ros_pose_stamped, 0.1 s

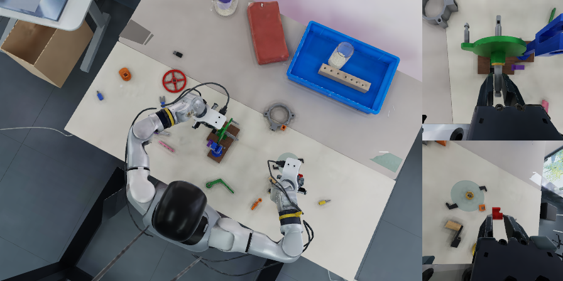R 270 -303 93, 50 -36 -79, 7 -89 45, 18. L 327 40 80, -5 -48 -88, -99 13 -2, 12. Camera 49 -72 1468, 16 7 -98, 40 -91 0
right_pose: {position: {x: 0.2700, y: -0.3027, z: 0.0926}, orientation: {x: 0.941, y: 0.095, z: 0.245, w: 0.214}}
right_gripper: {position: 0.0181}
left_pose: {position: {x: 0.3271, y: 0.0402, z: 0.0802}, orientation: {x: 0.639, y: -0.728, z: 0.169, w: 0.180}}
left_gripper: {position: 0.0121}

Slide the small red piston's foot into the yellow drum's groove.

right_pose: {position: {x: 0.2498, y: -0.3098, z: 0.0998}, orientation: {x: 0.937, y: 0.182, z: 0.198, w: 0.224}}
right_gripper: {position: 0.0000}
left_pose: {position: {x: 0.3272, y: 0.0402, z: 0.0801}, orientation: {x: 0.639, y: -0.728, z: 0.169, w: 0.180}}
left_gripper: {position: 0.0000}
